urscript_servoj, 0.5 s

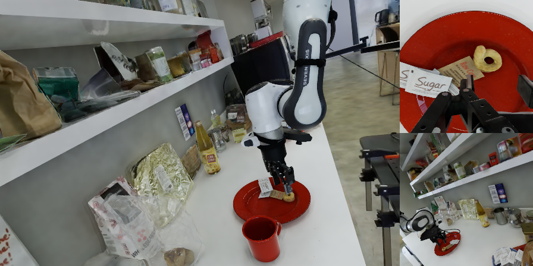R joints -5 23 11 -141 -13 162 -22, 463 69 63, -2 1 -100, -63 77 2, 55. Camera 332 716 525, 47 -83 -29, -87 -38 -31
servoj([-0.0844, 0.3950, 0.1846, -2.4560, -0.2309, 2.8198, -0.3818])
rq_move(91)

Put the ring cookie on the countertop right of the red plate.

servoj([-0.0864, 0.3680, 0.1611, -2.5055, -0.2565, 2.8601, -0.3957])
rq_move(89)
